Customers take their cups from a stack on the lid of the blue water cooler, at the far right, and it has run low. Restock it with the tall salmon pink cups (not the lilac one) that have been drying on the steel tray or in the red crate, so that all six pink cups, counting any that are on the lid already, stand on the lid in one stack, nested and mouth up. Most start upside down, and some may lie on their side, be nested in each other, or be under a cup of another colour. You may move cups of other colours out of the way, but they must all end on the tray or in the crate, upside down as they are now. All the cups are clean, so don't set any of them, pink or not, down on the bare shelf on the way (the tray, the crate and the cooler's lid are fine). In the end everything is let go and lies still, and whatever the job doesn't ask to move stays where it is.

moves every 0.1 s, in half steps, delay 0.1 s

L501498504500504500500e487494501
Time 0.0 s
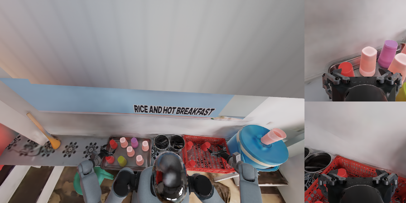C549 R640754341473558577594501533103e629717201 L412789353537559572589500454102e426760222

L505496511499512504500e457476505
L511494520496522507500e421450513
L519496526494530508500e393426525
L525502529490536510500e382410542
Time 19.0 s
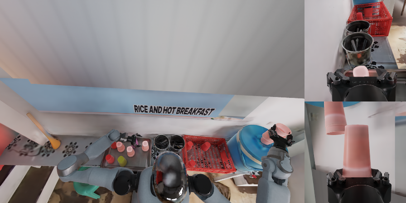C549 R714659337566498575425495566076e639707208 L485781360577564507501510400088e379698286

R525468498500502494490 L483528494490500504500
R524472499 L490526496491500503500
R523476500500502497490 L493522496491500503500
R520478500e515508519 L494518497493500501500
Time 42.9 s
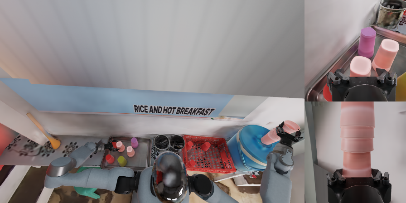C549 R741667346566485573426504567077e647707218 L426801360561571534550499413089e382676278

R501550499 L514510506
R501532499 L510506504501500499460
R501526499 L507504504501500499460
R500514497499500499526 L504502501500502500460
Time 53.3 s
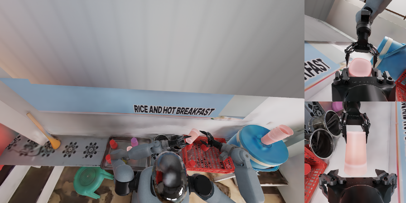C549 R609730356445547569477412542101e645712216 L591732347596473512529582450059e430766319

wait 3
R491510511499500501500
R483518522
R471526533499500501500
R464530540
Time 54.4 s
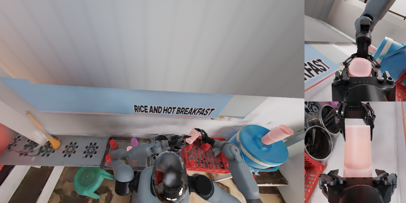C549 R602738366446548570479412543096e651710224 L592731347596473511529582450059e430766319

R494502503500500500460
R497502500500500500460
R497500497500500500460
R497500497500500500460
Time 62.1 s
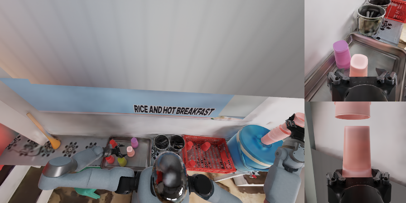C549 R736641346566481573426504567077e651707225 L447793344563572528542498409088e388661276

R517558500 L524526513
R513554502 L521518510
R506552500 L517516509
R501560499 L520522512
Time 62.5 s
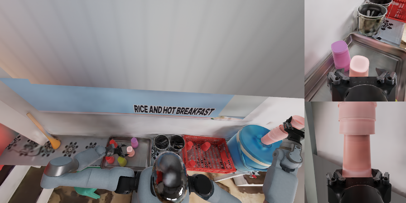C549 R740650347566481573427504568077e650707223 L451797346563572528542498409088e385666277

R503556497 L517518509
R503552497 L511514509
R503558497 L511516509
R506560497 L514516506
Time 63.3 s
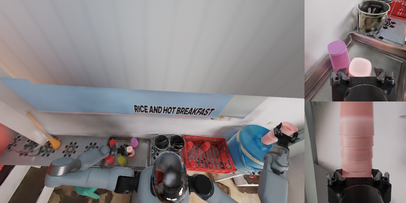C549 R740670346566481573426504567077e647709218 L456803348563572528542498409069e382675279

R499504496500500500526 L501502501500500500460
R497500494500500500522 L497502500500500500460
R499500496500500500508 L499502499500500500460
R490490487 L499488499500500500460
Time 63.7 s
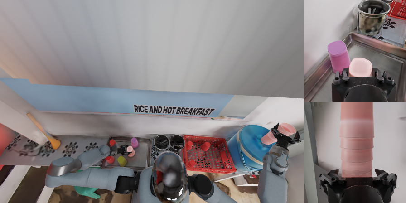C549 R740670346566481573426504568100e646709217 L456803349563572528542498409059e382675279

R481480480 L497474500
R461458463 L500446500
R446446452 L503426503
R430434451 L504412501
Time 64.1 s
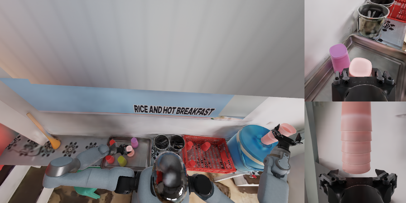C549 R735666341566482573426504568101e643709213 L456796348563573528542498410059e385668277

R420432455 L504408501e541418477
R416434465e467496465 L504412501e543424475
R417440472e472492471 L503418500
R441464485 L503446500
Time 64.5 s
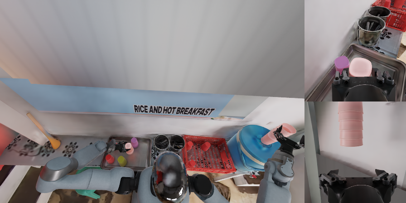C549 R720654332566481573427503568101e637710206 L456778348563573528542498409059e392654272

R466480494 L503472503
R483492497 L504484499
R489492497 L501484501
R490492496 L501486501
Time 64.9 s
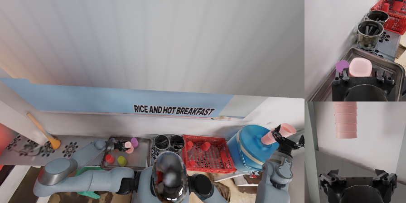C549 R713650331566481573426504567101e635710204 L456772348563572528542498409059e395649269

R490494496 L501488501
R489494497 L501488501
R490494498 L501488501
R493494498 L500490500
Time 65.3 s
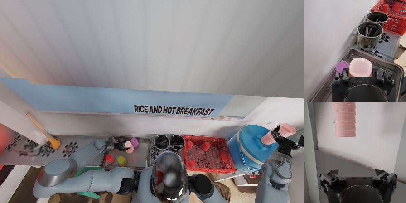C549 R711649330566481573426504567101e634710204 L456770348563572528542498409059e396648268

R497496497 L500494500
hold
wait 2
R494504500500498503500 L510496502501502499490
R490510501500498506500 L518496502504504496490
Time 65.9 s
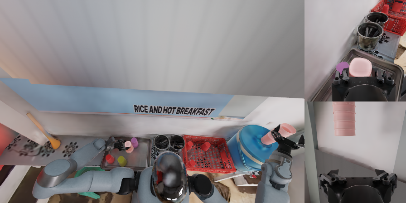C549 R711648330566481573426504567101e634710204 L456769349563572528542498409059e396648268

R476524507497496511500 L538490502509506489490
R464536509495492518500 L554488501510508485490
R453540509495490521500 L564488500513510485490
R450544509495492521500 L568486501513510485490
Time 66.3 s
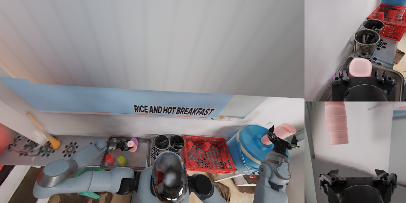C549 R705655332564491576423497564101e633711203 L465767349570565529537501407059e394651268

R453540512497492520500 L562486498512508486490
R453542512495490521500 L564484500514510486490
R450544509494490523500e482480481 L568482501516512485490
R452542508494492523500e482474481 L568482501514512486490
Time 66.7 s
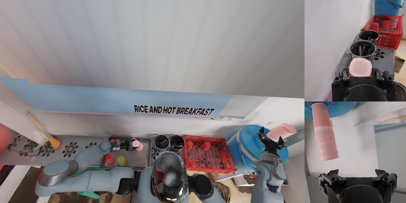C549 R695664334559504581420485559101e631711201 L478765349578555530531507405059e389658270

R453544509493494521500 L568482501516510488490
R450546512494492523500 L571482501516510488490
R450544512494490523500 L568484498514512489490
R450544509493492521500 L566484500517512489490
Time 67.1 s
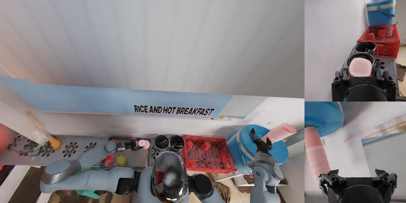C549 R685674337552517584420474554101e629708199 L492761350585544529524516404059e384669273

R450546509493492524500 L571482501517510489490
R450544509493492521500 L566482500514510489490
R453542509493492521500 L566482500516512490490
R446544510493492524500 L568484501519510490490
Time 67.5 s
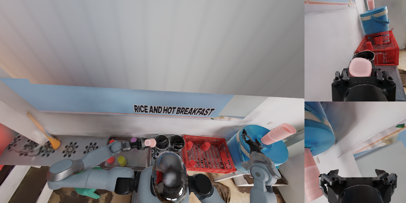C549 R676682339544528586422464551101e627706198 L504758350590536527519524405059e380682277

R452540508493492521500 L565482501517510492490
R452540508493492521500e510506507 L566482500517510492490
R450542509493492524500e515512513 L569478503520510492490
R449538513494492523500 L564478502517508492490
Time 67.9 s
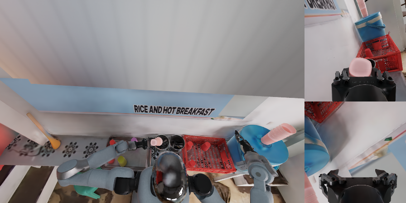C549 R665692341531540586427452549101e627704198 L519755350594527523512537408059e379704282

R452538511493492524500 L564478502517510492490
R449542510491490525500e517508514 L566480503520510492490e531622520
R455538511494492523500e524522519 L562480504519508493490e536614520
R453534512495492524500 L562480501517508495490
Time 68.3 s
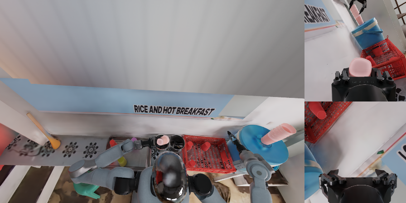C549 R654700343518549585434442547101e630704200 L533752350596519519507549413059e384727287

R450536512493492524500 L566480503520508495490
R456536512491492522500e521514519 L565482501519508493490
R456538512493492524500e525524523 L564484500518508496490
R452534513495490527500 L565484501520508498490
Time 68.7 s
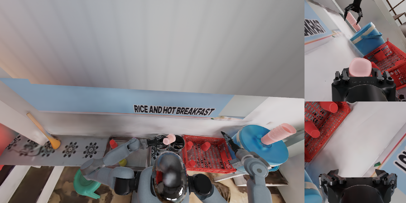C549 R644708345503556583442433547101e633706202 L546748350598513515504561421059e393745294

R457534511494492525500 L562482498518508496490
R459534512493492524500 L564484500518506496490e560558534
R456536512493492524500e518512519 L568482498520506495490e566558534
R459534512493492524500e519518520 L564482497517506495490
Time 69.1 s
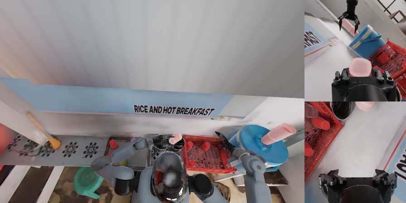C549 R635715347488558580452426547101e636706205 L560744350599509512502572431059e405756302

R456530515494492525500 L564484497518506496490
R456534515494492525500 L568482495521506496490
R459534512494492523500 L564482494518506496490
R456536512493492524500 L562482495518506496490
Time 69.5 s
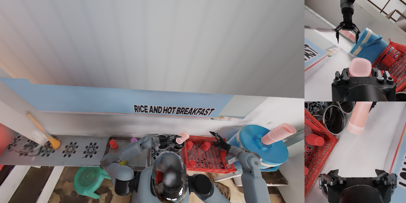C549 R626721350473558577463420547101e639708208 L573740349600504508501581442059e417763310

R457534513494492525500e517512520 L561482497518504496490
R464532512494492523500e517514520 L554484495517504497490e556522521
R476520509495496515500 L538490496511502497490e542518512
R479518510497496511500 L530492499509500497490
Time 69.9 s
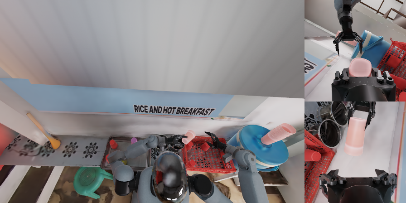C549 R618728352460556572473417549101e642709211 L585737348600501506501588453059e428767316

R479516512498496510500 L527494499509502497490
R481518510497498508500 L525492498507502499490
R486516508497498506500 L520496500506500500490
R489512505497498506500 L516494499
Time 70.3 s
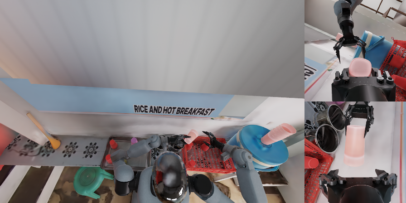C549 R614730354454554571478416550101e643708213 L590736347600500505502591458059e433768318

R491510506 L513496499504500499490
R494508506499498504500e506512509 L513498499
R493510504e506514509 L511498497504502499490
R491506506500500506500 L510496499
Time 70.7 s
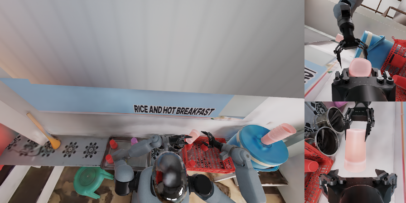C549 R612732355452554569479416550101e645709215 L592735347600500504502592460059e435768319

R491506506 L511496500
R494504503 L510496499
R496502501 L504498501
hold
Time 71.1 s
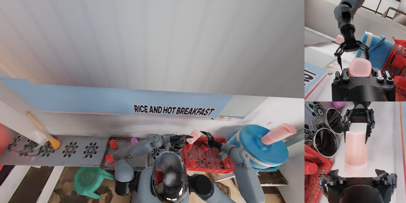C549 R611733356451553569481416550101e645710216 L594734347600499504502592461059e437768320

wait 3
R493510513
R487520524
R477532534
R472538541499502501500
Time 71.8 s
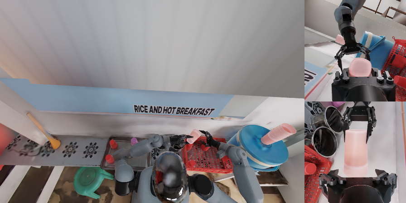C549 R609736360451552570481416550101e647709218 L594735347600499504502592461059e437768320

R474534531
R478526521
R488516514497500500460
R494510506497500500460
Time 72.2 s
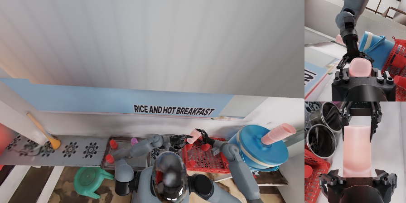C549 R605741366452552570482416551096e651708224 L594734347600499504502592461059e437768320

R499504501499500501460
R500504500499500501460
R500504500499500501460
R499504499500500500460
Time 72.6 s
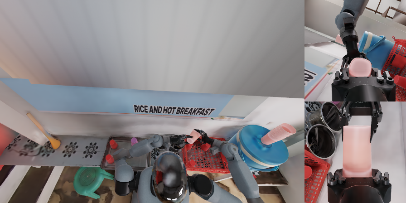C549 R605742367452553570482416551076e651708225 L594735347600499504502592461059e437768320

R500504497 L499498499501500499523
L497498497501500499523
L496500499500500500520
L494504500500500500507
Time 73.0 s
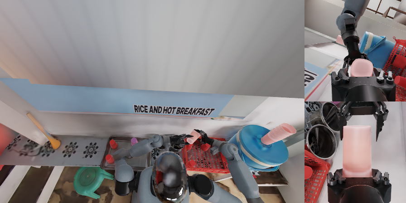C549 R605742366452553570482416551076e651708225 L594734347600498504503592462077e437768320

R508482509 L486488500
R517464514 L479470501
R522452523 L475460502
R522452523 L475458502
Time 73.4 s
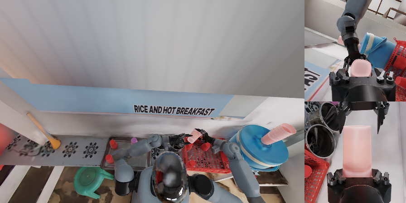C549 R606740367451553569482417552076e652708227 L592731346600498504503592461081e435768320

R514468514 L484476501
R507484507 L493494501
R503496503 L499506501
R501496504 L499506501
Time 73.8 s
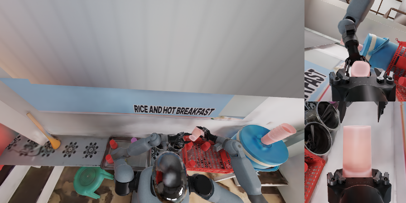C549 R609734370452553570482416551076e654708229 L589725347600498504503592462081e434766322

R500496503 L499504501
R501496501 L499504501
L499504501
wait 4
R504496499500500497490
R507492499500502494490
R514486497502504493490
R519484493503504489490
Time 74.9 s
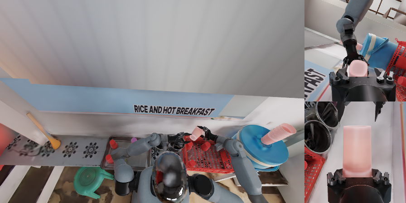C549 R610732370454554570481416551076e653708229 L589726347600498504503592462081e434766322

R537470489506506480490
R547458485508508473490
R557446484512510469490
R560442484512510466490
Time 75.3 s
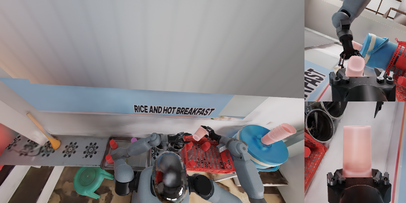C549 R618726368466557575470418549076e652710227 L589726347600498504503592462081e434766322

R563440481512512466490
R563438481512512466490
R564438480512512466490
R564438480515514466490
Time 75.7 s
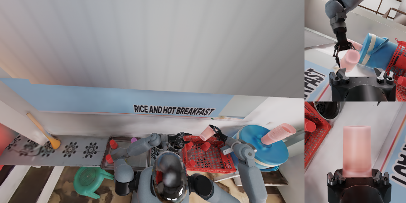C549 R632713364487557581454424546076e650712224 L589726347600498504503592462081e434766322

R567438480515514466490
R567438477513514468490
R573434477515514469490
R574434476515514469490
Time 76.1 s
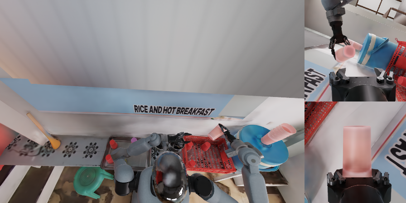C549 R646700359508548587441432543076e648715221 L589726347600498504503592462081e434766322

R577432476515516469490
R580430479516516471490
R580432479515516469490
R580436479512516469490
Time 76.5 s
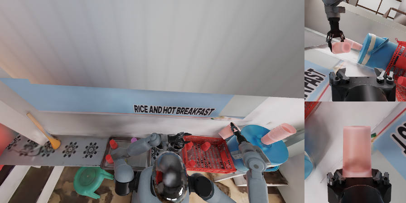C549 R662686355528534590431442544076e646718219 L589726347600498504503592462081e434766322

R575440480512514469490
R575442483510514468490
R572450486506516469490
R569450488505514468490e496486490
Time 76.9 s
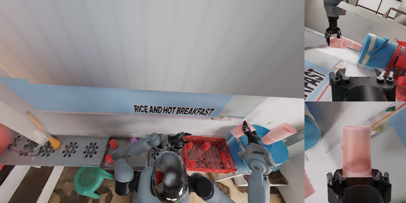C549 R678672350545518588423457548076e645720219 L589726347600498504503592462081e434766322

R568450490505512468490e493480484
R574452484502516468490
R575450486502516468490
R572450491502514468490
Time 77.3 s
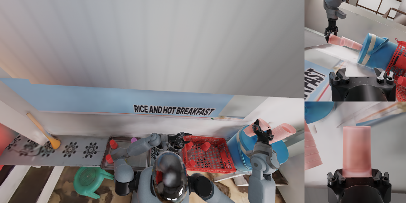C549 R692660347556501583420476555076e645718217 L589726347600498504503592462081e434766322

R578450491502514468490e500470492
R582446490502514468490e500464492
R591444487501514469490
R594440487502512473490
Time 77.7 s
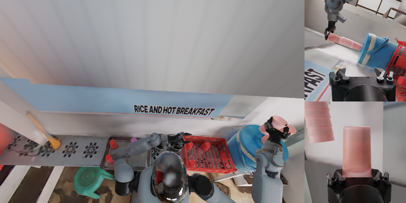C549 R707648345562484577422495562076e646713217 L589726347600498504503592462081e434766322

R586446492500510480490
R578452491500508486490
R555464494502504493490
R540476495
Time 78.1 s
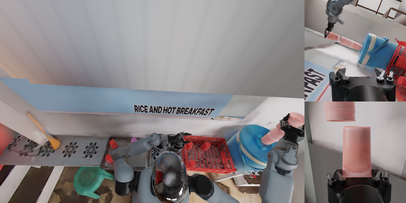C549 R723637344564475573426505567076e649710221 L589726347600498504503592462081e434766322

R517488500
R506496500
hold
hold
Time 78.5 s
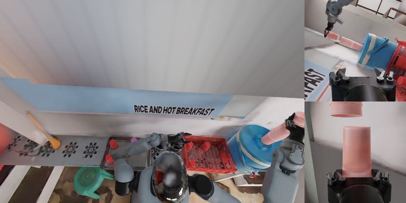C549 R726635343564475572426505567076e650709224 L589726347600498504503592462081e434766322

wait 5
R513500504
R525500509
R549508514500500503490
R563516517499502504490
R548514509
